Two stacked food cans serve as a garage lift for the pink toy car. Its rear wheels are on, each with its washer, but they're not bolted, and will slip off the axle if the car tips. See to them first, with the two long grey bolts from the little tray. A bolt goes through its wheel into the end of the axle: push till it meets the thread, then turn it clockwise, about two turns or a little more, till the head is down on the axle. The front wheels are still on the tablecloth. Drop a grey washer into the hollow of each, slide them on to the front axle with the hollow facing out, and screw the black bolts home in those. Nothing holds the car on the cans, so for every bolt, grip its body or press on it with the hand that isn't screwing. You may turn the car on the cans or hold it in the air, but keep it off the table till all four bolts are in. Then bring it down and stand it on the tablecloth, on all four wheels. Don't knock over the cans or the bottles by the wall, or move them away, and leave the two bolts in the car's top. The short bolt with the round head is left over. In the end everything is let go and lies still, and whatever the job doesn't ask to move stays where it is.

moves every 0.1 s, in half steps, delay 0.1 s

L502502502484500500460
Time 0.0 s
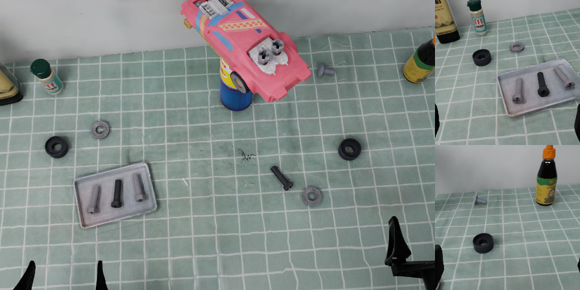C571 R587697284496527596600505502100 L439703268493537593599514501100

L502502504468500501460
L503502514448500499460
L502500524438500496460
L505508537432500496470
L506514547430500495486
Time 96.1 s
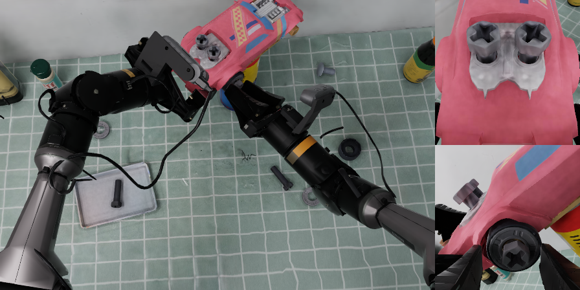C571 R509681337433502574563554556042 L492679342558564551566500425093

R502506502596504395500
R502508502596504393500
R504508502596504393500
R504508502596504393500
R504508502596504395500
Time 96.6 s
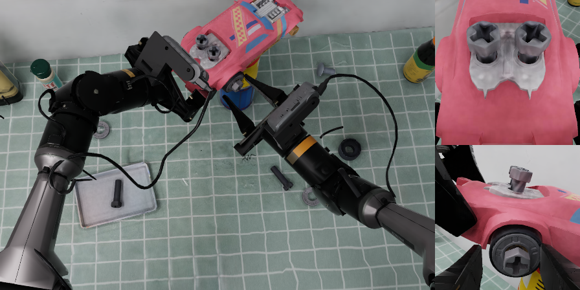C571 R509680337433501574570466563042 L492679342558564551566500425093

R506508505598504395500
R506508505598504395500
R506508505596504395500
R506508505596506395500
R506508505594506394500
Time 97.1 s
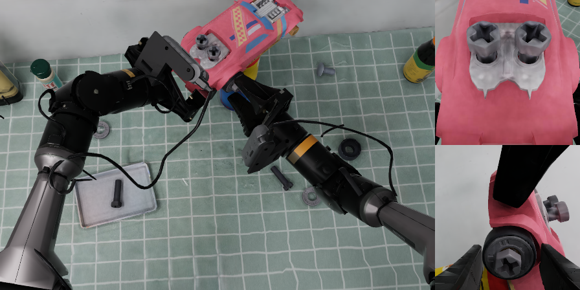C571 R508680336433500574514402513042 L492679342558564551566500425093

R505506507596506395500
R505508507563504430500
R505508507532502463500
R505506507507502489495
R505506507500502498495
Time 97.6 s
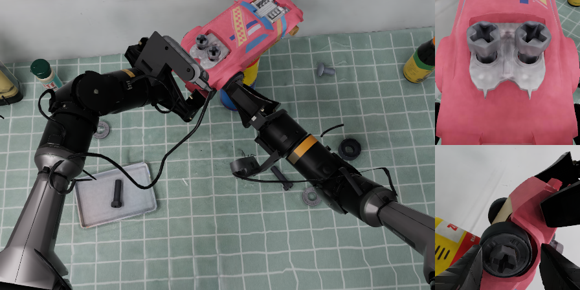C571 R508681336432499574463414465041 L492679342558564551566500425093

R505504507498502502495
R505504507498502502495
R503504506498502502495
R504504504498502502495
R502502504498500502495
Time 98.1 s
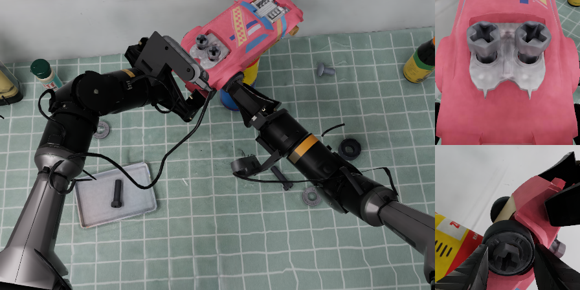C571 R509681337433500574462414465031 L492679342558564551566500425093

R500502502500500502495
R500500502500500502495
R498498500500500500495
R498496500502500502495
R498496500502500502495
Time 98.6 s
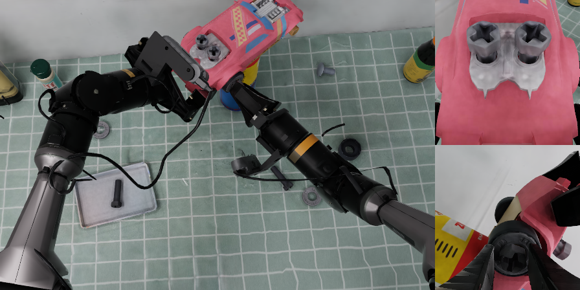C571 R509682337433501574462414467023 L492679342558564551566500425093

R498496500502500500495
R498496500502500500495
R498498500500500500495
R500498500500500500495
R500498500500500500495
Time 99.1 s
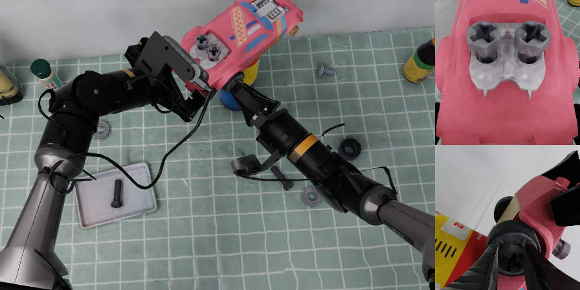C571 R509682337433500574463414466019 L492679342558564551566500425093

R500498500469498535508
R500498500439498571500
R500498500415496596500
R500498500406496606500
R500500500401496609500
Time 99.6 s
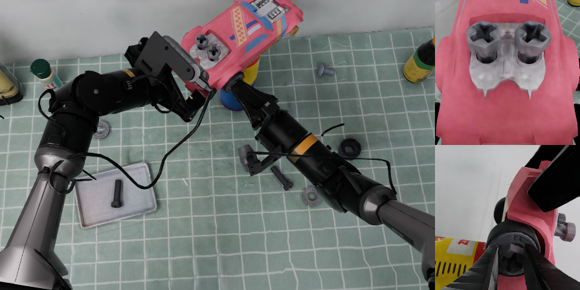C571 R509682337433500574496400496019 L492679342558564551566500425093

R500502500401498611500
R502502500401498611500
R504504500401498609500
R504504500401496609500
R502506500399496609500
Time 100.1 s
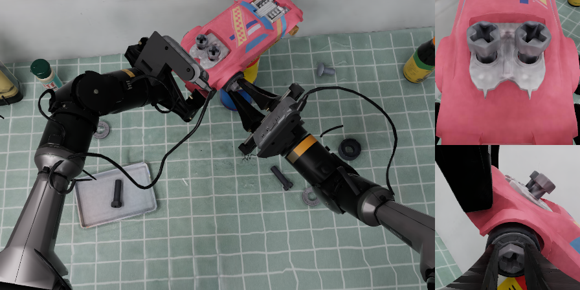C571 R509681337433500574561443555019 L492679342558564551566501425093

R502508500399496609500
R502508498399496609500
R502510500400496607500
R502510500400496605500
R502510498400496605500
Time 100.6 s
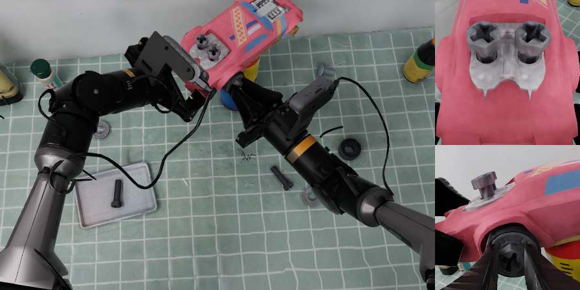C571 R510680338433499574567542561019 L492679342558564551566501425093

R500510498400496605500
R500510496400494605500
R500508496400494605500
R500508496400494605500
R500506496402494603500
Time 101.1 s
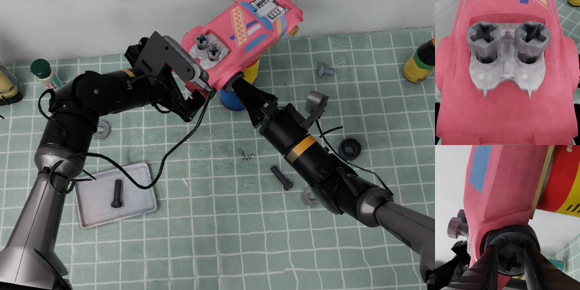C571 R510681338434499575507599508019 L492679342558564551566500425093

R499506494433496568500
R499504494465496533500
R499502494489496507524
R499502494496498500524
R497502494498498496514
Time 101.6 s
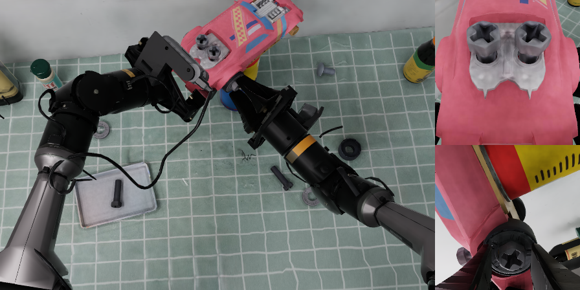C571 R510682338433500575469591473034 L492679342558564551566500425093

R498502496
hold
hold
hold
hold
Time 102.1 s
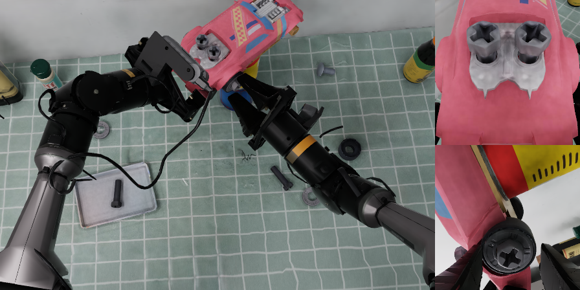C571 R509682338433501574470591472042 L492679342558564551566500425093

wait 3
R500500498531500467500
R500500498560502433500
R500500500583502407500
R502502500592504398500
R502502500594504396500
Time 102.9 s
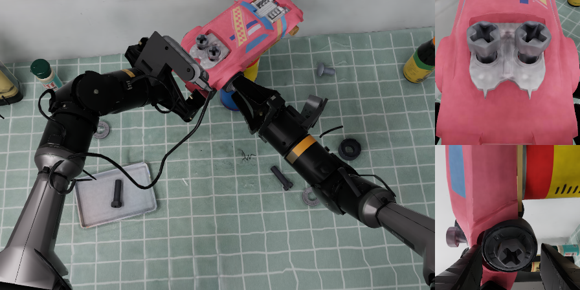C571 R509682338433502574506600503042 L492679342558564551566500425093

R502502500594504396500
R502504500594504396500
R504504502594504396500
R504506502594504396500
R504506502594504396500
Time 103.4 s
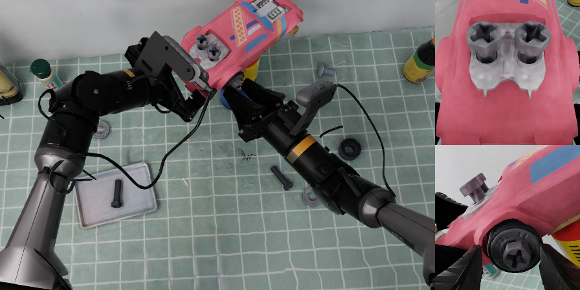C571 R509681337433502574568540561042 L492679342558564551566500425093

R504508502594504396500
R504508502594504398500
R504510502594504396500
R504510502594504396500
R506510503594504396500
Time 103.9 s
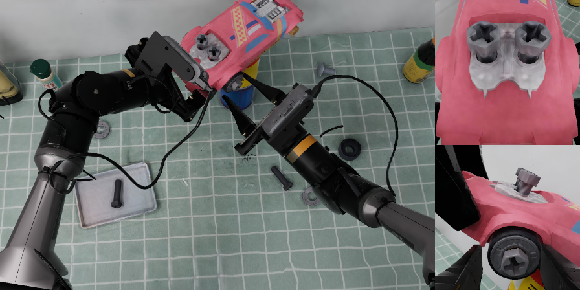C571 R509680337433501574565453560042 L492679342558564551566500425093

R506510505594504396500
R506510505563504432500
R504510504531502465500
R504508504507502493495
R503508506500502500495
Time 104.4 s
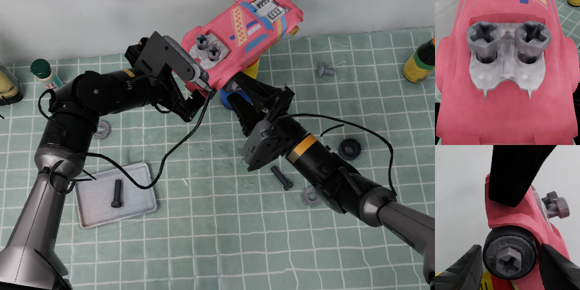C571 R508680337433501574526406524040 L492679342558564551566500425093

R503508506498502502495
R503508506498502502495
R504506504498502502495
R504502504500502504495
R504500502500500504495
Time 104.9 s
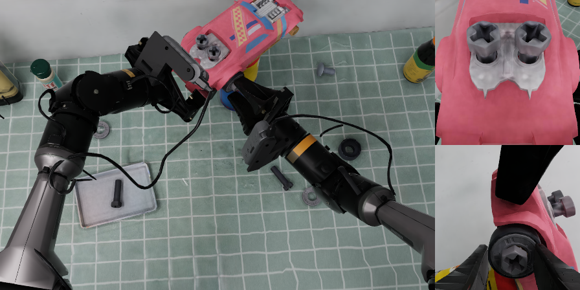C571 R508682337433501574525406524031 L492679342558564551566500425093

R504500502500500502495
R502500500498500502495
R500502498500500500495
R498502498500500500495
R498502498500500500495
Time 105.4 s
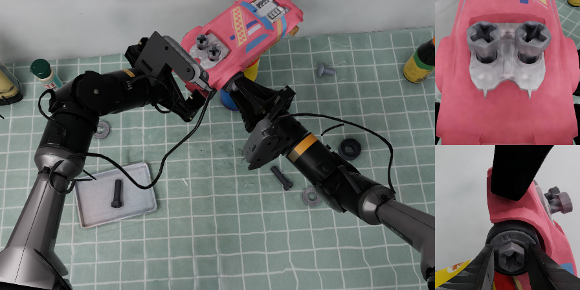C571 R509681337433500575527407524024 L492679342558564551566500425093

R498502498500500500495
R498502498500500500495
R498502498500500500495
R500502500500500498495
R500502500500500498495
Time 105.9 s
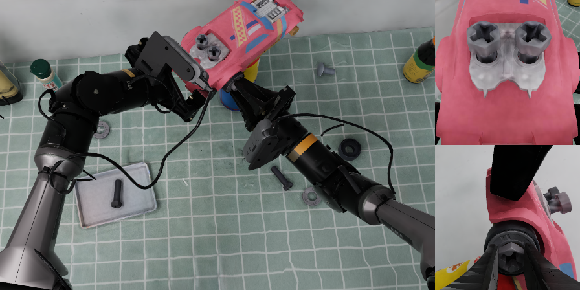C571 R509681337433500575527407524018 L492679342558564551566500425093

R500502500469500533508
R500502500440498567500
R502502500415496592500
R502502500406496602500
R500502500404496605500
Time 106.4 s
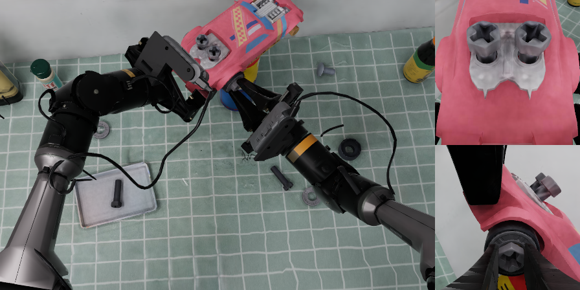C571 R509681337433500575555433549018 L492679342558564551566500425093

R500504500404496605500
R500504500404496603500
R500504500404496603500
R500504500404496603500
R500504500404496603500
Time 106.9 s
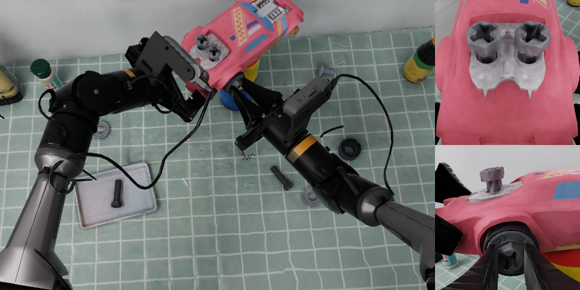C571 R510681338433500574570535563018 L492679342558564550566500425093

R498504500404496601500
R498504500404496601500
R498504498433496570500
R498504498460498538508
R498504498481498514500
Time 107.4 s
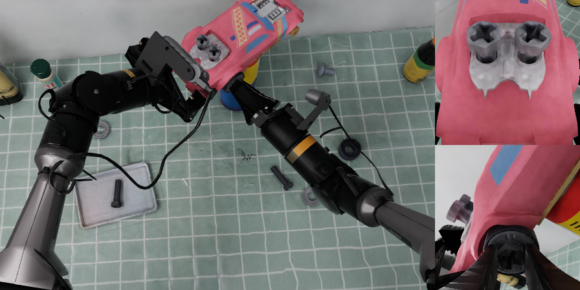C571 R510681338433499574534589532020 L492679342558564550566500424093

R498504498489500505500
R498504498492500501500
R498504498
R498504498
R498504500
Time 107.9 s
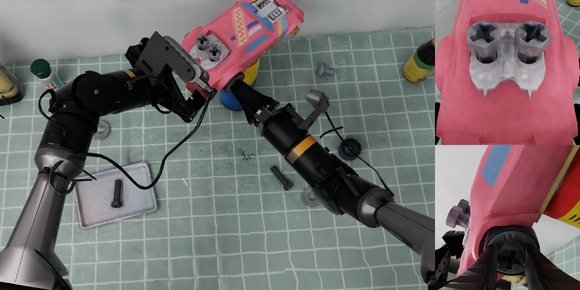C571 R510681338433500575529592526020 L492679342558564550565500424093

R498504500
R498504500
hold
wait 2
R498504500471498533500
R498502500439498569500
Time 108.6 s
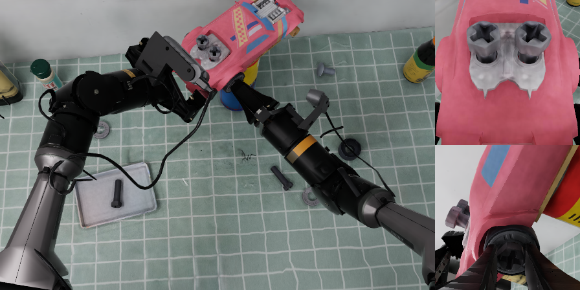C571 R510681338433501575527593524020 L492679342558564550565500424093

R500502500412496598500
R500502500401496611508
R500502502430496578500
R500502502462498543500
R502502500489500513522
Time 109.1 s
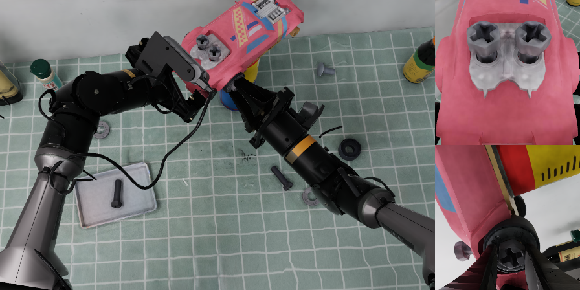C571 R509681337433500574471592474019 L492679342558564550565500424093

R500502500496500502523
R502498502500500502513
R502492502
R502488500
R500488500
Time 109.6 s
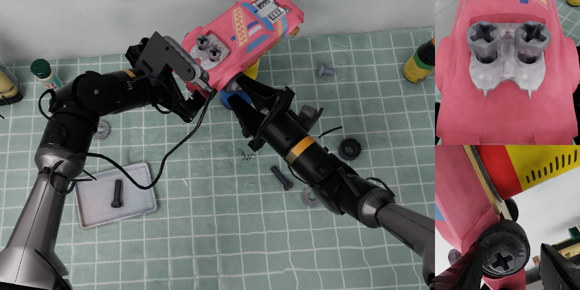C571 R509683337433503574472591471041 L492679342558564550565500424093

R500490500
R500494500
hold
hold
hold
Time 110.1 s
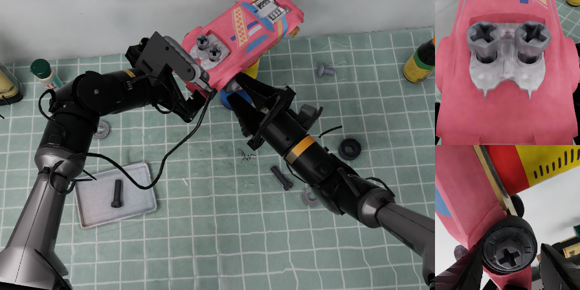C571 R509682337433501574470591472041 L492679342558564550565500424093

hold
R518502482
R536504461498502496500
R541518448501502472500
R537528447503502450500
R524542454505498430500
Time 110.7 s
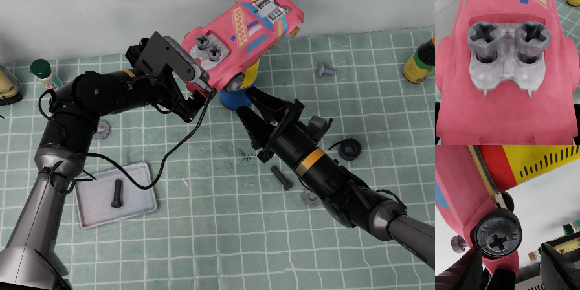C571 R514684331433508574481594473041 L492679342558564550565500424093

R516552461501494422500
R512556459500486420500
R512556455498482419500
R516554455497476421500
R518552458497472423500
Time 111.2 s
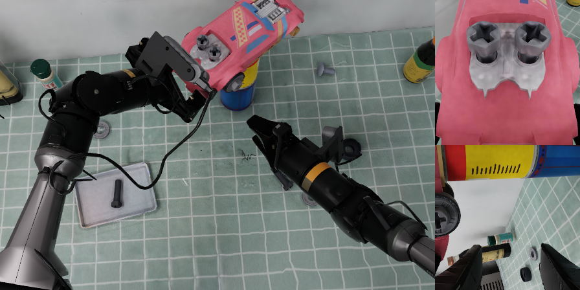C571 R518695323439540569530592473041 L492679342558564550565500424093

R526554460495468425513
R530556463495464425513
R535556465495460427507
R539554466493456429500
R543554466488452433500
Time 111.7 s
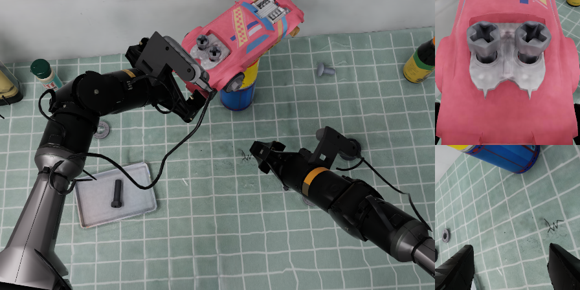C571 R524707315453570554576564484054 L492679342558564550565500424093

R547558466484454434500
R553560469480450438500
R557558469478450440500
R563552470473446441500
R565548468471446445500
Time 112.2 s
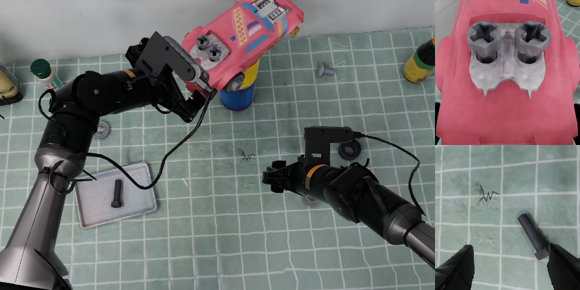C571 R533718310473591533596525510054 L492679342558564550565500424093

R565542468468446451500
R563536468468446457500
R557526471471454465500
R549518474472460473500
R536510479478472482500
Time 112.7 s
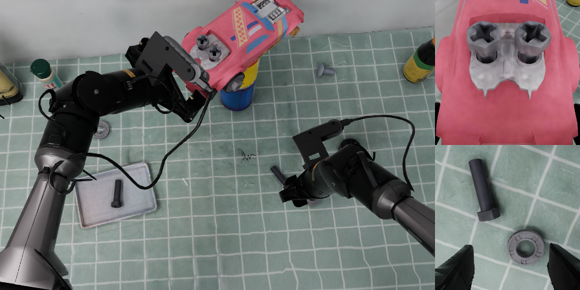C571 R545726304494599508591502541054 L492679342558564550565500424093

R528506483483478486500
R517502488489488491500
R511498491492494495500
R507496495494498495500
R504496496
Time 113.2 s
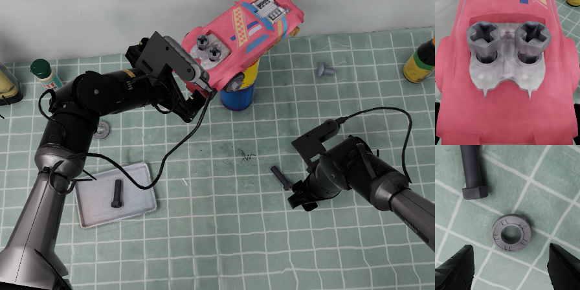C571 R549728303500600501586499551054 L492679342558564550565500424093

R503496494
R503496494
R503498494
hold
hold
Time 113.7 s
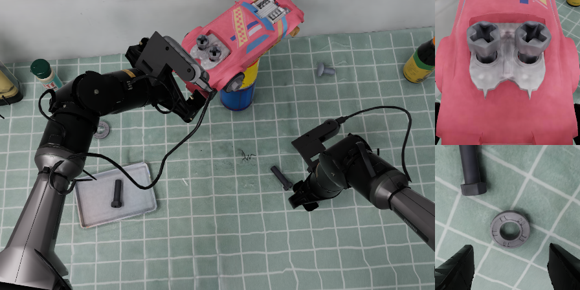C571 R549727302501600500586499551054 L492679342558564550565500424093

hold
hold
R498516502
R498530504
R497542506
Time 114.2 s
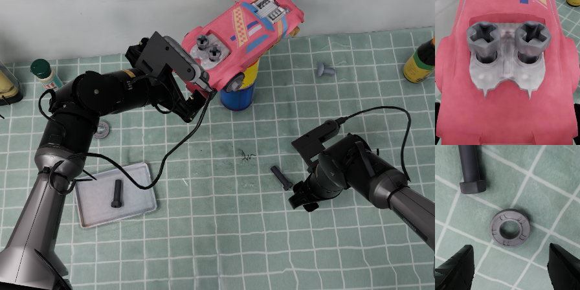C571 R549728302502600498586499551054 L492679342558564550565500424093

R497548506
R498546504
R498542502
R498532500
R500526498
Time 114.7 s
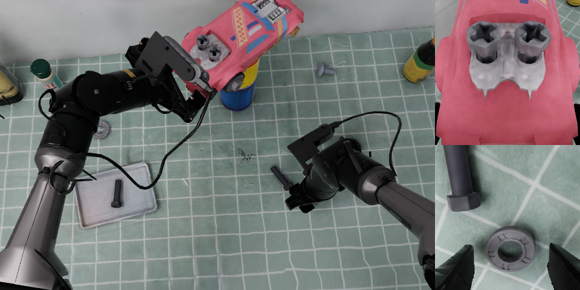C571 R549736303502600498586499552054 L492679342558564550565500424093

R500516498
R500510498
R500508498
R500506498
R502506498
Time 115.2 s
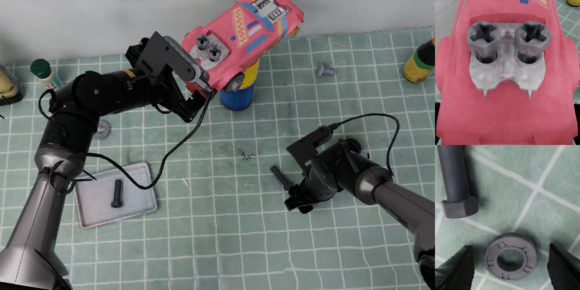C571 R549738303502600498586499552054 L492679342558564550565500424093

R500504498
R500504498500500502477
R500504498502500502477
R502502498500500502487
R504502496500500500495
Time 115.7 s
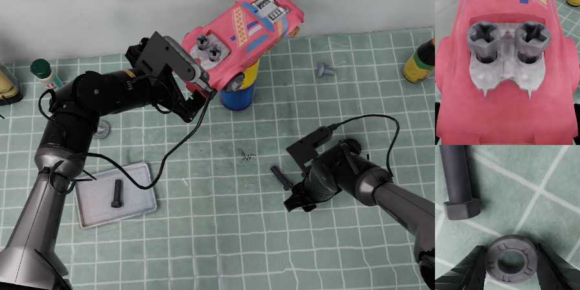C571 R548738303501600499585499552037 L492679342558564550565500424093

R504502496498500500495
R502502496498500500495
R502476498498500500505
R502450500
R532432523500504500500
R558418550502506500500
R584438566502508502500
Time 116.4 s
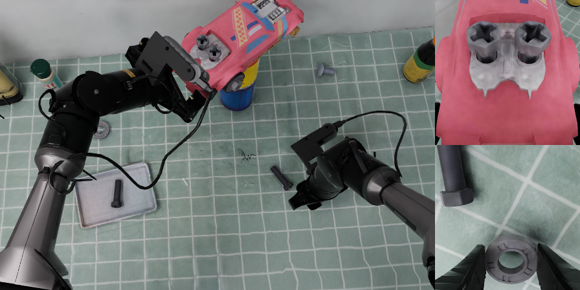C571 R553732306502600499586499550037 L492679342558564550565500424093

R596462569502508502500
R589480559
R576488547500504500500
R553490533
R538490524
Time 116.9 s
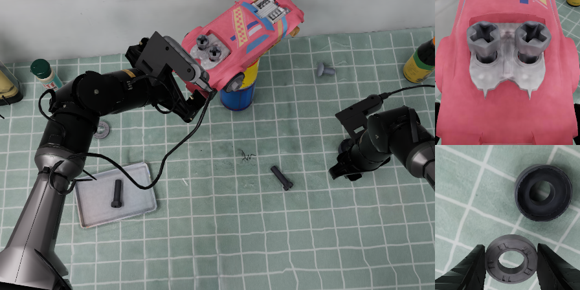C571 R570729316501600499589499546037 L492679342558564550565500424093

R521488516
R507488511
R499488508
R495488508
R495488508
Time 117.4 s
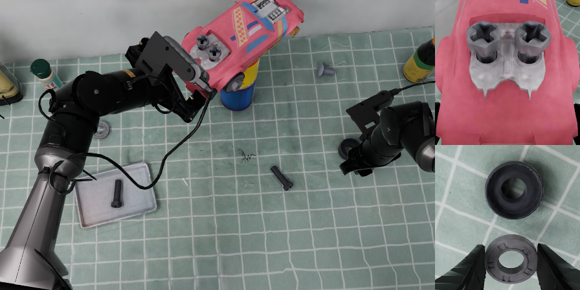C571 R574729317502600499589499546037 L492679342558564550565500424093

R495486508
R497490506
R498494504
hold
hold
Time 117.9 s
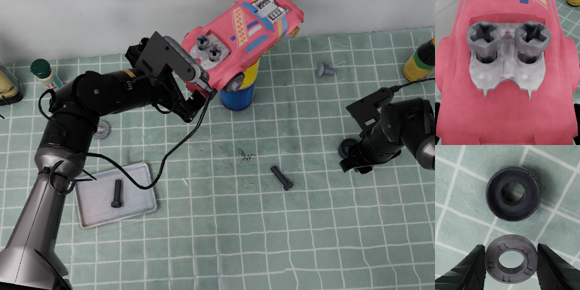C571 R574728318501600499589499546037 L492679342558564550565500424093

hold
hold
R493502511
R488506523
R483508531
R481510532
